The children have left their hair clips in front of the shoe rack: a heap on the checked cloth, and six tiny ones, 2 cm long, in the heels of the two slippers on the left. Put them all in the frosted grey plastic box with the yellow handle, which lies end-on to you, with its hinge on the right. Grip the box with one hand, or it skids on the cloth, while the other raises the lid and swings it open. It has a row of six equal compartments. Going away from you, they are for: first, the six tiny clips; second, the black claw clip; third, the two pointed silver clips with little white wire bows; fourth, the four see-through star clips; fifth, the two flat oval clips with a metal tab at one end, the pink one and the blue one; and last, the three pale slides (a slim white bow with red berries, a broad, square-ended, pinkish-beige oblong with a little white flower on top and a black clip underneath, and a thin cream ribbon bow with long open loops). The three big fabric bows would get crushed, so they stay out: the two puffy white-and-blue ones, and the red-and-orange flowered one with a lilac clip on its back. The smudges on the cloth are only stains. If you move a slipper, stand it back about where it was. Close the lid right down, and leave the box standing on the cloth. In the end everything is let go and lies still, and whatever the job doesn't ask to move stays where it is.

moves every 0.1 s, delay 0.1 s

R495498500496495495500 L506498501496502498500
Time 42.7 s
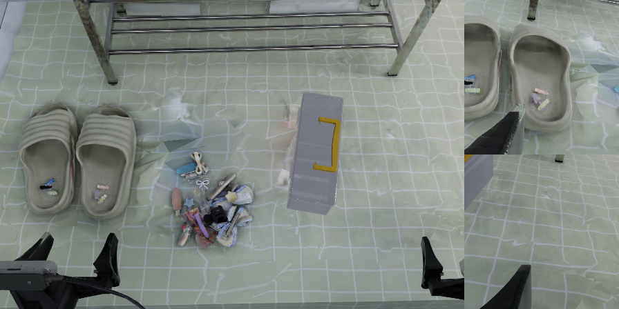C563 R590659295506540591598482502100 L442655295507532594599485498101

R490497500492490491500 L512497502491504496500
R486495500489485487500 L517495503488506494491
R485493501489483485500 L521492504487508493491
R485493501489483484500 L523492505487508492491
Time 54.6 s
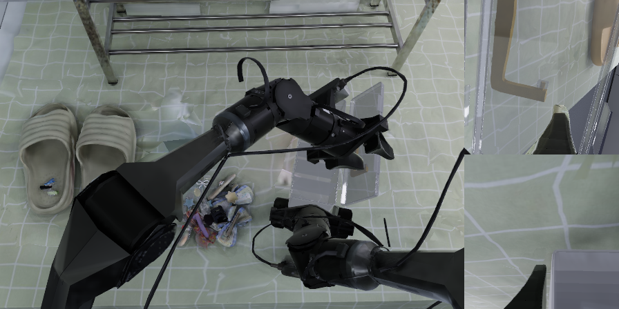C563 R536684318514578561402503519082 L561653327579560493561421501053

L509503502
L508502503
L508502504
L507501504
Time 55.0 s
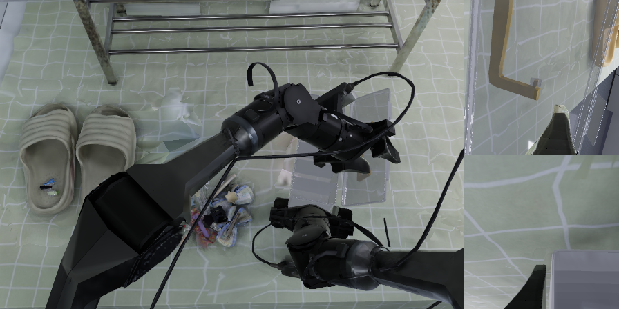C563 R536684318514578561402503519082 L563655326579561493561421501053

L505500504
L503499504
L501498504
L501497504
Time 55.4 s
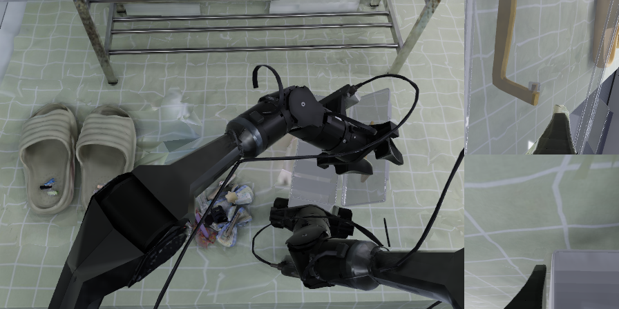C563 R536684318514578561402503519082 L565656326579561493561421501053

L501497504
L501498504
L501498504
L500499502
hold
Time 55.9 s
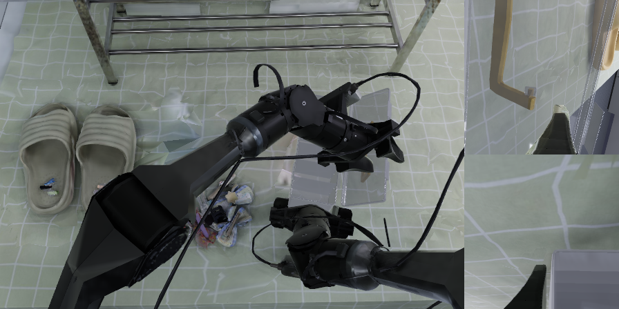C563 R536684318514578561402503519082 L565655327579561494561421500053

hold
hold
R500500500500500500519 L489492501
R500500500500501500519 L477484502
R501499500500501500512 L465483504502499502495
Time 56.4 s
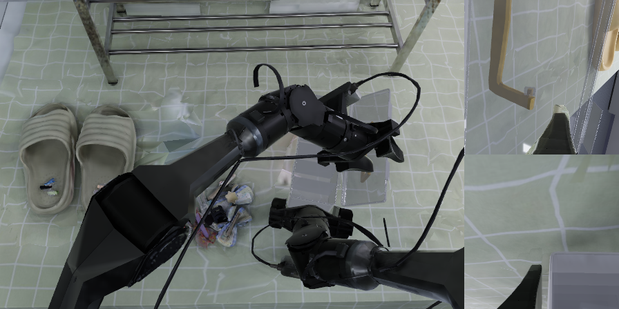C563 R535685317512578561402502518093 L564655327579561495561421500053

R504497502 L458482507504498504495
R502485494 L455490510507496507495
R500475485 L455499511509495510500
R503466480500506501500 L455505511510495511495
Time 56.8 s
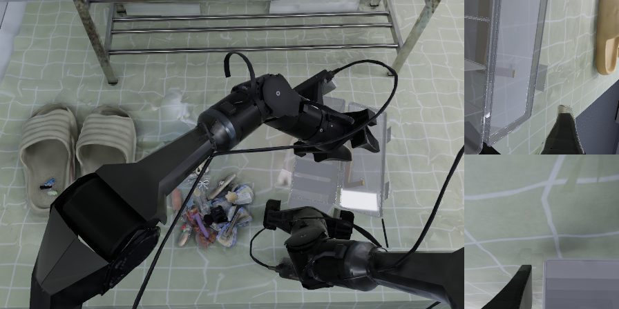C563 R535684316512579560402502517099 L552651330576565501565424498047

R508462480499510504500 L455505513511493511500
R516467484497515508500 L454504514512493511495
R522473488495518511500 L453503513512493511500
R524480491494520513500 L453502512512493511495
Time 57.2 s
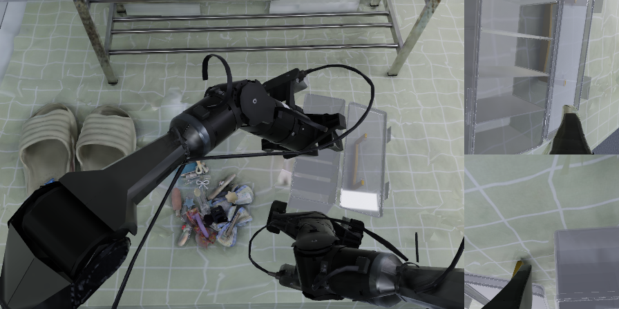C563 R536674310513581557404497527099 L539653333567573513574433493041

R526484493493521513500 L453502511511494510500
R526486493493521513500 L452502510510495510495
R526487491493521513500 L452502509509495510500
R524488490493520514500 L452503507508496511500
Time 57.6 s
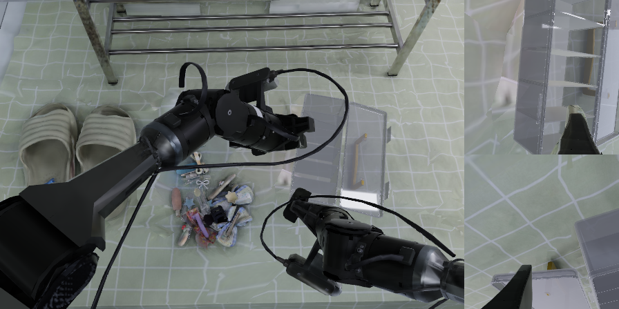C563 R542668308511587549414484548099 L524654336557578525582444490036

R523488489493520514500 L453504506507497511500
R522488489494520515500 L453505505506498511500
R522488489494520515500 L452506505504498511500
R522489489494521515500 L452506503502498511500
